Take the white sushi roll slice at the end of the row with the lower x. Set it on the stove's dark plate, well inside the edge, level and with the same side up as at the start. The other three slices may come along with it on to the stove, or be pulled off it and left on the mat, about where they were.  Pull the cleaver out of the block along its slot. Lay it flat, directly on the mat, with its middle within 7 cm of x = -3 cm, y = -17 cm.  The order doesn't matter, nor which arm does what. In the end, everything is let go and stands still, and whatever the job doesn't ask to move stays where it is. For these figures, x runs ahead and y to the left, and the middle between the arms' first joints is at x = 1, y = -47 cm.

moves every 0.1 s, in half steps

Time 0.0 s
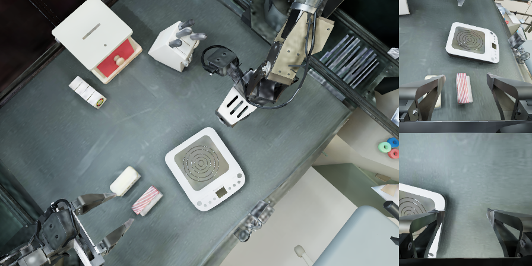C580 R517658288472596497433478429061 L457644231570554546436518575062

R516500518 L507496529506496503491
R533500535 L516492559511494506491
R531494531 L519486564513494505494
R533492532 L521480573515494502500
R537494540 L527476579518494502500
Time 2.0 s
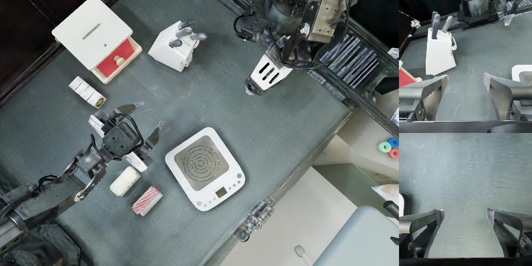C580 R534658306472596497433479429061 L472642285556540573432473568052

L521468590530494503500
L513468567521494499500
L513468567521496499500
L515468578525496501500
L518466584530494503500
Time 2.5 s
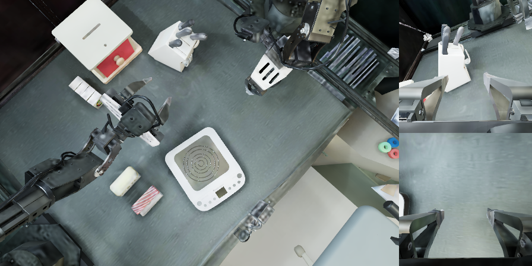C580 R534658306472596497433479429061 L476642300553531579432459561052

L512466566523494501500
L511466556520496498500
L509466551520496498500
L508466550518496499500
L508466541517496498500
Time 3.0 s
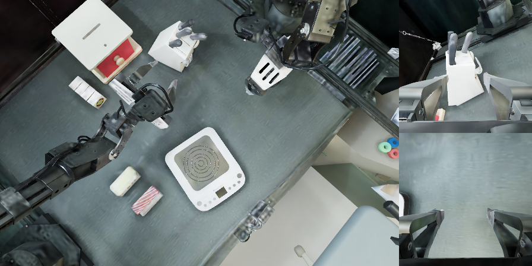C580 R534658306472596497433479429061 L479643310551524583433450556052

L504466537514496498500
L503466533513496496500
L503464530513498496500
L502464526512498495500
L501462524510496496500
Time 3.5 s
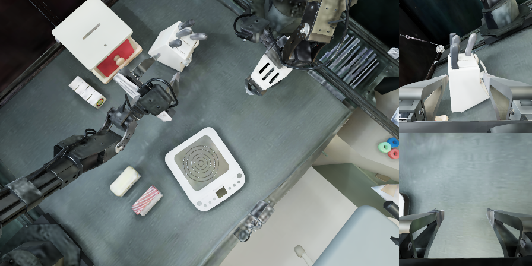C580 R534658306472596497433479429061 L481643314550521584433447553052

L501462524511496498500
L502462523511498498500
L501464518510498496500
L498462515509498495500
L498462513507498493500
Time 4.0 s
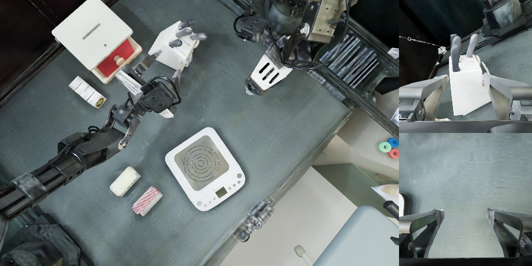C580 R534658306472596497433479429061 L481643316550519585434445551052

L497460511507498493500
L497462511507498493500
L498462510506498495500
L497466508506498495500
L500472506
